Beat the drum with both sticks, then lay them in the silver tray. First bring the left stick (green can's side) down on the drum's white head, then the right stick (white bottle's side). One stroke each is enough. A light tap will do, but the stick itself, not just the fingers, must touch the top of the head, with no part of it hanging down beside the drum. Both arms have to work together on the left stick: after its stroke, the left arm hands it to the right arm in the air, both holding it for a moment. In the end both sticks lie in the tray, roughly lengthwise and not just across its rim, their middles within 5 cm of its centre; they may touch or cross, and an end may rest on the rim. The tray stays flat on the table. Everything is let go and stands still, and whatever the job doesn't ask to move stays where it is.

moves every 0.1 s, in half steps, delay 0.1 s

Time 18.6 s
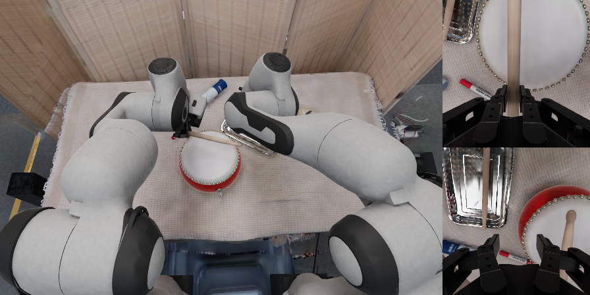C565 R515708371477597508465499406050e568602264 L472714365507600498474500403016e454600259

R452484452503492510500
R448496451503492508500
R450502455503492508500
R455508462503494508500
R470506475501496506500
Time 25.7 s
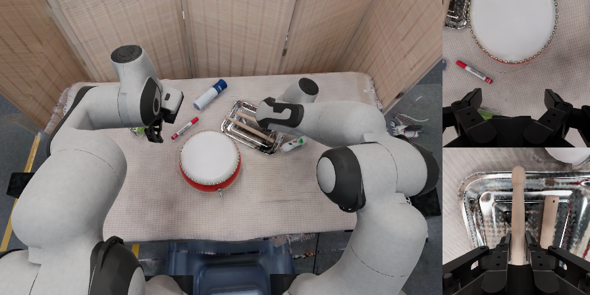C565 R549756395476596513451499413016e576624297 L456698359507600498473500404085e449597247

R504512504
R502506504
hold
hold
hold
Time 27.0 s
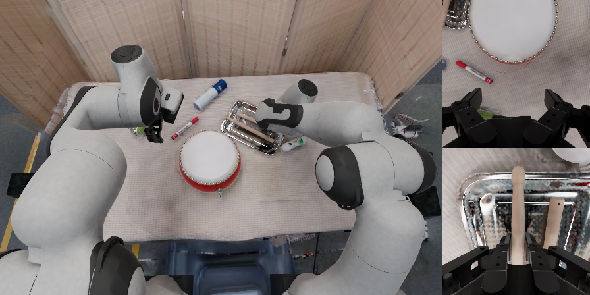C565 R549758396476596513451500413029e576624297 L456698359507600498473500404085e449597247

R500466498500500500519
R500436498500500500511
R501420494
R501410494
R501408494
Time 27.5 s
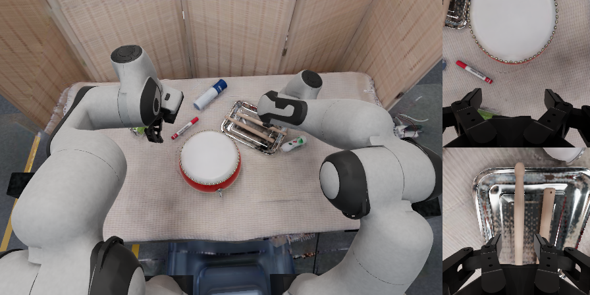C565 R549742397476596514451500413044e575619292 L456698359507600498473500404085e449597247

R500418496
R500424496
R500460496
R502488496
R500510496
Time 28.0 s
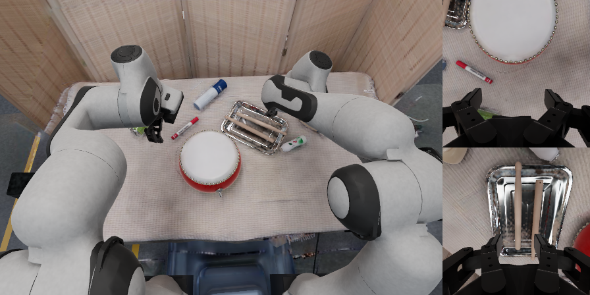C565 R549727396476596513451500413044e575612284 L456698359507600498473500404085e449597247

R500506500
hold
hold
hold
hold
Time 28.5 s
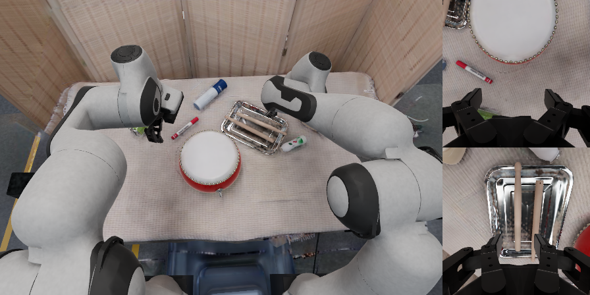C565 R549728396476596513451500413044e575612285 L456698359507600498473500404085e449597247

hold
hold
hold
hold
hold
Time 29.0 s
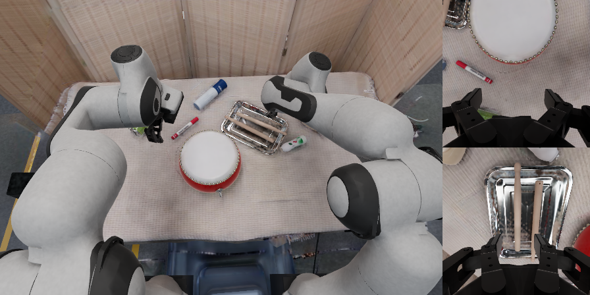C565 R549728396476596513451500413044e575612284 L456698359507600498473500404085e449597247

hold
hold
hold
hold
hold
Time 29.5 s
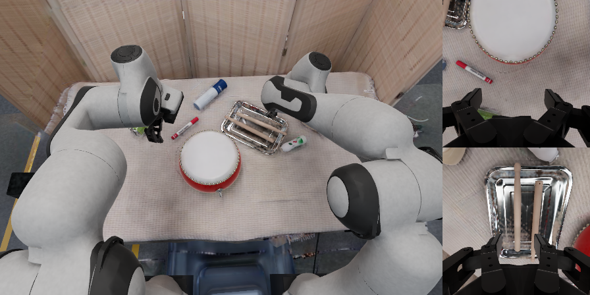C565 R549728396476596513451500413044e575612284 L456698359507600498473500404085e449597247

done
